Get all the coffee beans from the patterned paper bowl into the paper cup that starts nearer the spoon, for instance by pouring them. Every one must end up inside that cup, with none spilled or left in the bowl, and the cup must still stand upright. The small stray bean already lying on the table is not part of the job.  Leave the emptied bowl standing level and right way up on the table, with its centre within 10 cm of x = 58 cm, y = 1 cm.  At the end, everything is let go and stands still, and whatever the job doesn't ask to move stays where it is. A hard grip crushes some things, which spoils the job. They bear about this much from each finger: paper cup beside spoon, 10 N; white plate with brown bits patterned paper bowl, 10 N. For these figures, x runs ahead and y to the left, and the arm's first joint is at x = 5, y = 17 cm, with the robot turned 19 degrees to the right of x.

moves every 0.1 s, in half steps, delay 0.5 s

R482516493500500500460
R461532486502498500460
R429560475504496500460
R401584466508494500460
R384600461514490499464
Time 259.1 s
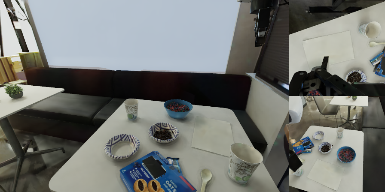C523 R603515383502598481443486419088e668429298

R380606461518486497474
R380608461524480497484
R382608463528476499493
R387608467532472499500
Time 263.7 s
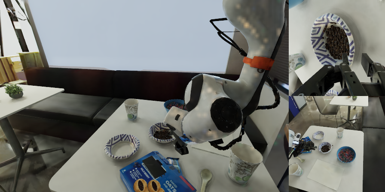C523 R527605371484574566518568429030e586452334

R495526518
R495526518
R495522516
R495520516
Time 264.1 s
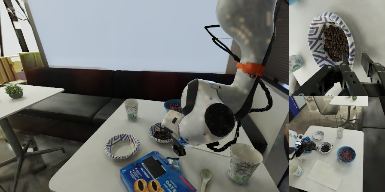C523 R526609373484573566518568429030e584455336

R495518514
R497516512
R496512508
R498510506
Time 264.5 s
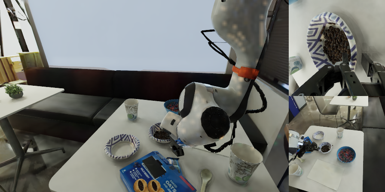C523 R525612376484573567518569430030e582458337

R498508502
R500506500
R500506498
R500506498
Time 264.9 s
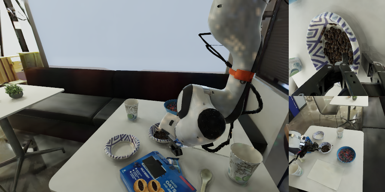C523 R525614379484572567518569430030e581460338

R500506498
R500506498
R500504496
R500502496
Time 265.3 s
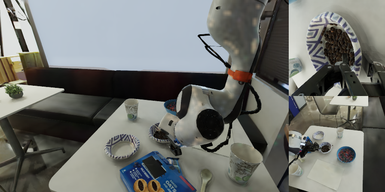C523 R524614379484572567518569430030e581460339

R498500496
R498500496
R498500496
hold
hold
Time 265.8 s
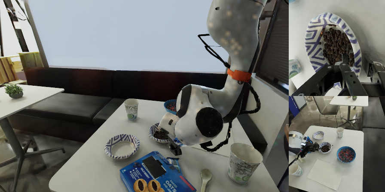C523 R525615379484574566517567428030e581460340

hold
hold
hold
hold
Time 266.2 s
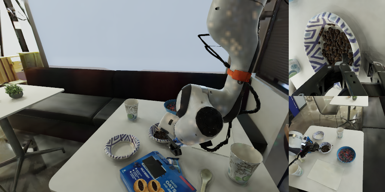C523 R524615379484574565517567428030e582460340

R500498502502500498479
R500498500502502498479
R500498500502502500482
R502498500502502500492
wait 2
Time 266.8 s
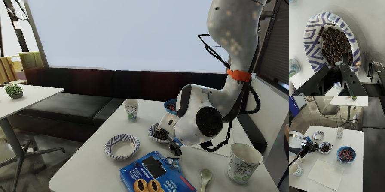C523 R524615379484574565518567428026e582460340

hold
hold
hold
hold
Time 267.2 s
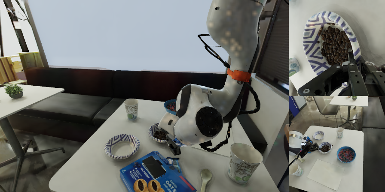C523 R524615379484574565518567428009e582460340

hold
hold
R502484500496498500500
R502468500492496500500
R506436496492496500500
